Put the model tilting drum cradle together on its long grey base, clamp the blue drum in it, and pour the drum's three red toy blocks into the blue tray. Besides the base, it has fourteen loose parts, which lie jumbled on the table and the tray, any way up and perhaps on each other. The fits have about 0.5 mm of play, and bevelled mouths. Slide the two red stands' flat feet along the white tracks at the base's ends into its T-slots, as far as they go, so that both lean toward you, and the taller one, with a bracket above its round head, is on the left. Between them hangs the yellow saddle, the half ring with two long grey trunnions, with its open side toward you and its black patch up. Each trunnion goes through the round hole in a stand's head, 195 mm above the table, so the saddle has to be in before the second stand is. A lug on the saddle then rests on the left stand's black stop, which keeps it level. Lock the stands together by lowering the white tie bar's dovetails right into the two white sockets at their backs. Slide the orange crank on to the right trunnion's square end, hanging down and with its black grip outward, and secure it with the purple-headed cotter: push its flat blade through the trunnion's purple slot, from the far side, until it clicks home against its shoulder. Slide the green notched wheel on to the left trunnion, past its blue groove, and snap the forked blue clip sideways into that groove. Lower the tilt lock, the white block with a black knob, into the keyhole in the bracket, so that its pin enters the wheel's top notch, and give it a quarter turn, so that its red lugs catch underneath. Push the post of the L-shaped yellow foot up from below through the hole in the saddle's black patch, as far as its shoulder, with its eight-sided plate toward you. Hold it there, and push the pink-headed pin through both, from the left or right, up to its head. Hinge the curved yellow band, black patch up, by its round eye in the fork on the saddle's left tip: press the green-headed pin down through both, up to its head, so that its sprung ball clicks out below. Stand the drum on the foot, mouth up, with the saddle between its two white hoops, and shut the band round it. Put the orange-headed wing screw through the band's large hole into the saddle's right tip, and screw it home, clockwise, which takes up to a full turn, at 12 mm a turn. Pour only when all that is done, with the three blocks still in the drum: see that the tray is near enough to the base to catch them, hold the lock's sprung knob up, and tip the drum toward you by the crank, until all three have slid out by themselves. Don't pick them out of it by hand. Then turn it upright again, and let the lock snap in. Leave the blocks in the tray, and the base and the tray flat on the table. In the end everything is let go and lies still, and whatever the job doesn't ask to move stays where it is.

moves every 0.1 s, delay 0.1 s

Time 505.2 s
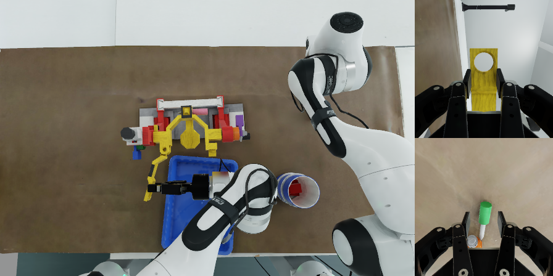C583 R591703321511599490568500573046e597621210 L459663234400500499500400500036e452607173

R502510498
R502510498
R502510498
R502509498
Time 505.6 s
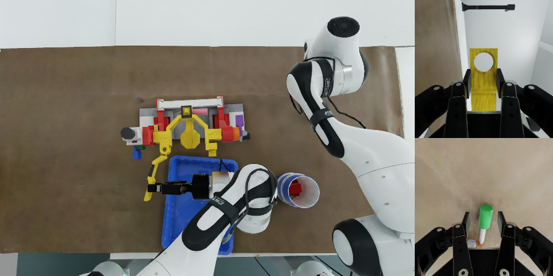C583 R591706321511599489568500573046e597621210 L459663234400500499500400500036e452607173

R502508498
R502506499
R502504499
R502502499
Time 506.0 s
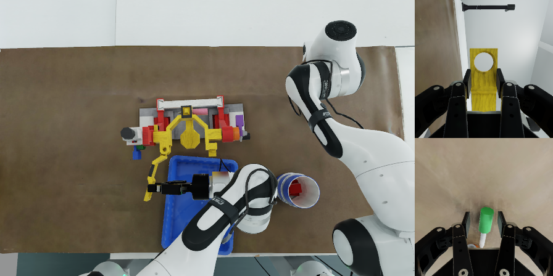C583 R591709320512599489568500573046e597621210 L459663234400500499500400500036e452607173

hold
hold
hold
hold
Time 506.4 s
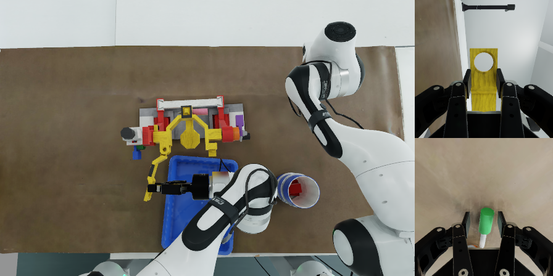C583 R592709320512599489568500573046e597621210 L459663234400500499500400500036e452607173

hold
hold
hold
R500500501500500500460
R500500501500500500460
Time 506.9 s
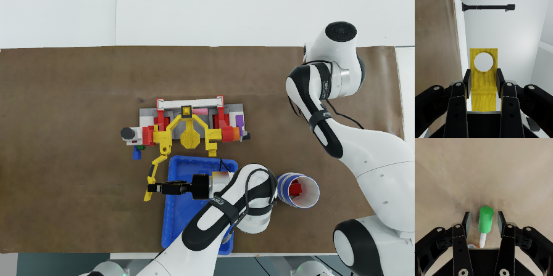C583 R592709320512599489569500572046e597620210 L459663234400500499500400500036e452607173

R500500501500500500460
R500500501500500500471
R500500501500500500480
R500500501500500500480
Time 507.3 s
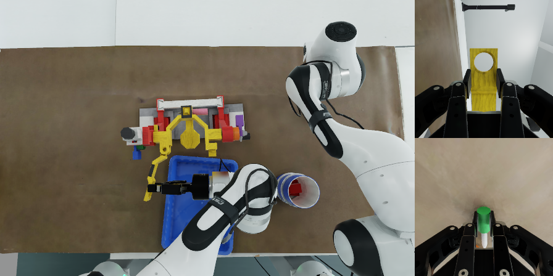C583 R592709320512599490569499572020e597620210 L459663234400500499500400500036e452607173

R500500501500500500480
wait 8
R499494500
R500489500
R500483500
R500479498
R500477496
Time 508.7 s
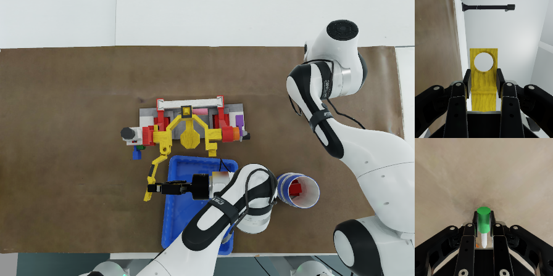C583 R592707321512599491569499572020e597620210 L459663234400500499500400500036e452607173

R500477494
R500477493
R500478492
R499475491498500501490
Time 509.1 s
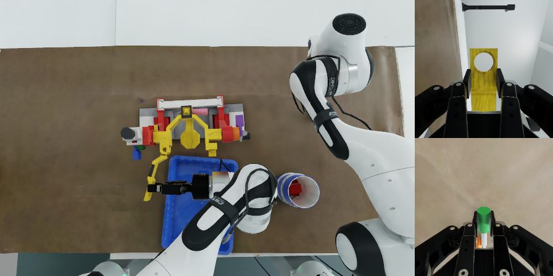C583 R592700321512599491569498572020e598618209 L459663234400500499500400500036e452607173

R499472490498500502490
R497462489499499506490
R494453487500499509490
R489439485501499517490
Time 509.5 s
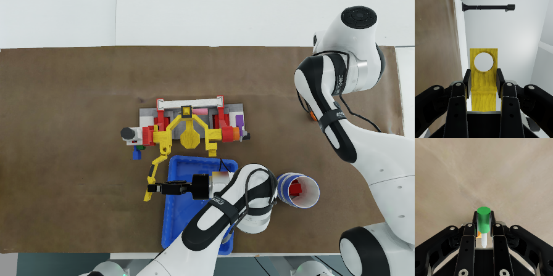C583 R592692320512599492570498572020e598614207 L459663234400500499500400500036e452607173

R483428482501498525490
R481420480502496529490
R480415478503494530490
R479415477505493529490
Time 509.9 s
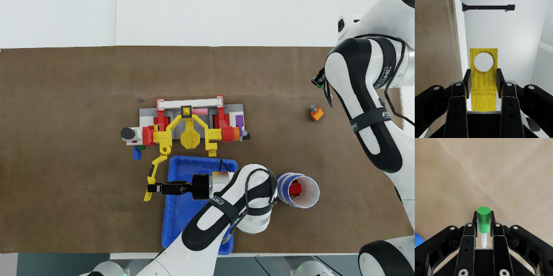C583 R590671318493600496570508571020e603606202 L459663234400500499500400500036e452607173

R476416476506492527490
R475418473507491525490
R474419471507490524490
R474419468508489522490
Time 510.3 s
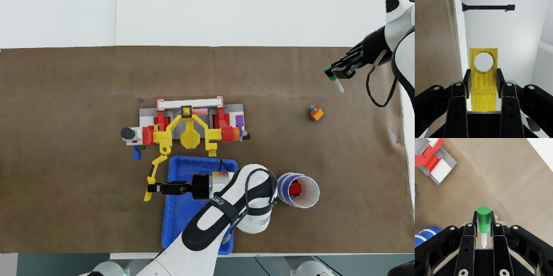C583 R585644314469595503563518575020e608597194 L459663234400500499500400500036e452607173

R475419466509488521490
R474420464510488520490
R473421461510487519490
R472423458510487517490
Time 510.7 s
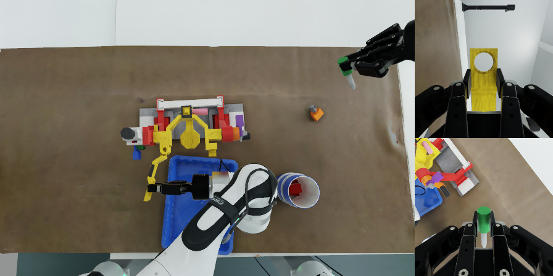C583 R580618307452587509553521582020e610590186 L459663234400500499500400500036e452607173

R471425456511486516490
R469428455511486515490
R468430453511485514490
R468438454511486513490
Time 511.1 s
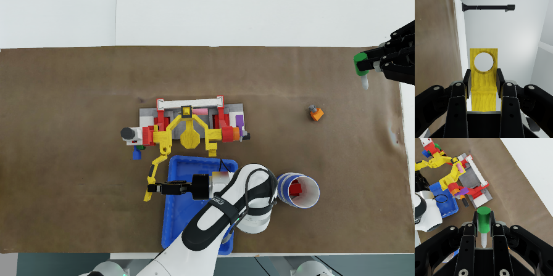C583 R572595297440579512542518589020e610585178 L459663234400500499500400500036e452607173

R469444455511486511490
R471454459509487510490
R473461462508488509490
R477470468507489508490
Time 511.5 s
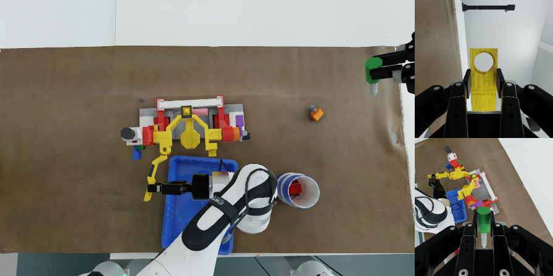C583 R563578286433573514531511594020e609581170 L459663234400500499500400500036e452607173

R480475472506490507490
R484481476505491506490
R486484478504492506490
R488487481503493506490
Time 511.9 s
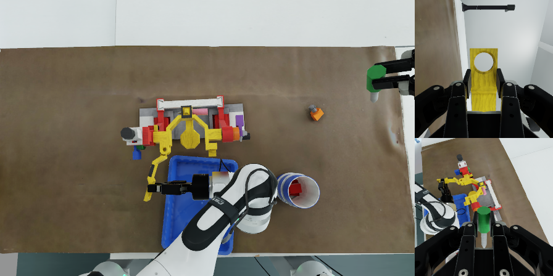C583 R558570280430571513525507596020e608579167 L459663234400500499500400500036e452607173

R490490483503494505490
R492491485502494505490
R493492486502495505490
R494493488502495505490
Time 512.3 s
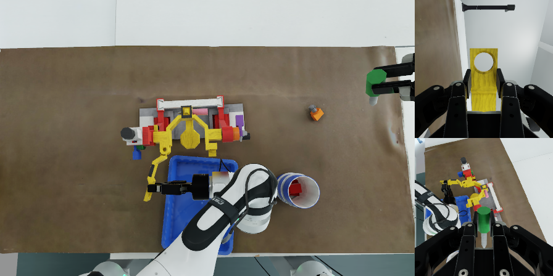C583 R556568278429570513523506597020e607578165 L459663234400500499500400500036e452607173

R495495489502495505490
R496496489502495505490
R496496490501496504490
R496496490501496504490
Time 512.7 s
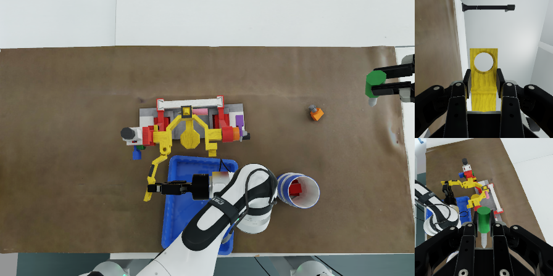C583 R556568277429569512522506597020e607578165 L459663234400500499500400500036e452607173

R497495490501496504490
R498496491501497504490
R499498494501498502490
R500500496
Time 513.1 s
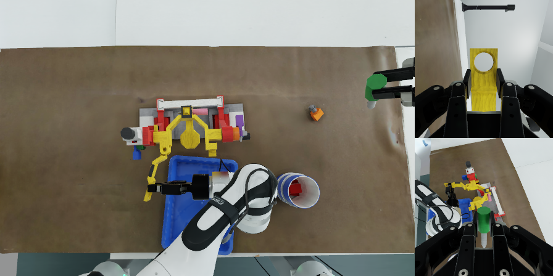C583 R555567275426567511519506598020e607578164 L459663234400500499500400500036e452607173

R499500498
hold
hold
R500500502
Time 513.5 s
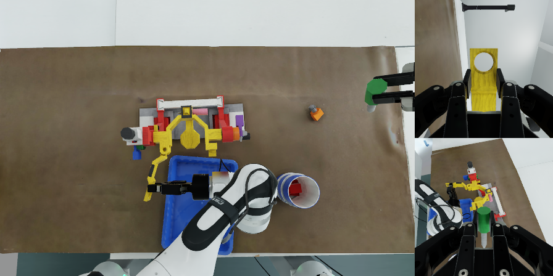C583 R555567274426567510519505598020e607577162 L459663234400500499500400500036e452607173

R500499502
R500499502
R500499502
R500499502
R500499502
R500499502
R500499502
R500499502
R500499502
R500499502
R500499502
R500499502
R494494497501499501490
R489488491503497502490
R477479480505494503490
R469474471506492503490
R456470458508489503490
R447469449509486502490
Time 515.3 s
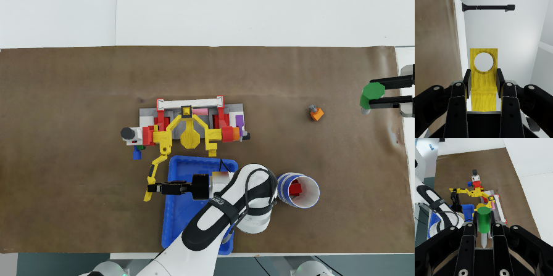C583 R549561270423563509513502599020e606577161 L459663234400500499500400500036e452607173

R437476444509484502490
R432483444509483502490
R428496448507483501490
R426507453507483501490
